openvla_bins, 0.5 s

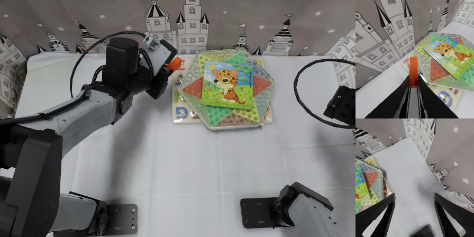R 383 -17 561, 23 -11 97, 88 44 -16, 75. L -30 -130 671, 55 -36 75, 74 63 -24, 16. Camera 684, 1 -35 -94

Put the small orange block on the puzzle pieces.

128 128 128 128 128 128 194 175 137 125 127 130 128 19
